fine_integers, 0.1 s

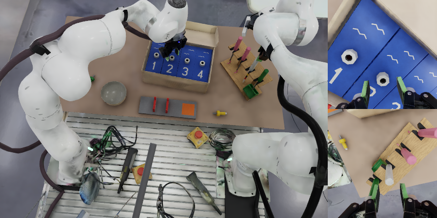R 389 -397 268, 0 1 -100, 98 -21 0, 41. L 447 -27 130, -1 1 -100, 61 -79 -1, 50. Camera -248 -25 1162, 37 1 -93, 8 -100 1
38900,-39719,26837,-24369,-19741,-96,4090,44692,-2718,12977,-29634,-10158,75,4973

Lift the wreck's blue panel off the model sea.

38898,-39725,26837,-24370,-19747,-97,4016,44677,-2774,12043,-29664,-10136,98,4921
